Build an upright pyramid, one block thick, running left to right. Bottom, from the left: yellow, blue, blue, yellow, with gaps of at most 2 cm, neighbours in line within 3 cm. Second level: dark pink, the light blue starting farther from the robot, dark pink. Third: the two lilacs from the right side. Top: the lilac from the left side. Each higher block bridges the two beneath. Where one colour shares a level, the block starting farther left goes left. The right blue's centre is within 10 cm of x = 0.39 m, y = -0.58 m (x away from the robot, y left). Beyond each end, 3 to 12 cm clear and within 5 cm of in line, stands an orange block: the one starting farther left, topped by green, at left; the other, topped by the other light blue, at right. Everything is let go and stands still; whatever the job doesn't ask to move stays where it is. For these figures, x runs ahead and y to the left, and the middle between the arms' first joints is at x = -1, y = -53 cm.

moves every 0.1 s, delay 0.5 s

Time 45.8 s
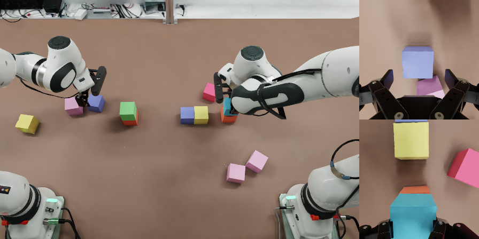C565 R556755381501600500498500600053e611613308 L403759395499600500480500402088e368616315

R498506504501501502536 L501514505501497500460
R499504504501500502528 L501506504501497500460
R501481505501500502515 L500502503502497500460
R503459506 L500500502502498500460
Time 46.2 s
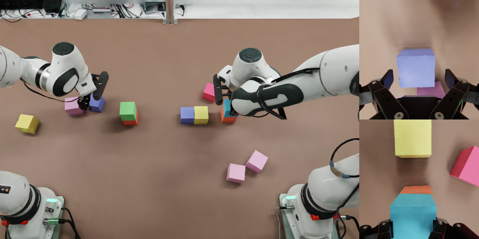C565 R556757380502600499498501600053e611614310 L403769395500600499477499403088e369618320

R525447514501503501500 L507484498502498500460
R548440521502505501500 L514467495502497500460
R571454528502508500500 L526442492502496500460
R585470531502511501500 L534420488501495500490
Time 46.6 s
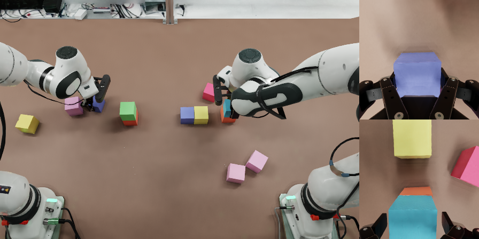C565 R556758380501600499498501600088e611614310 L404773396500600498478498403057e369621325

R588488531501513502500 L542408484501493500490
R587500530500514503500 L547405480501492500490
R584505529500515503500 L557415475501491500490
R581506531500515503500 L565426472501490499490
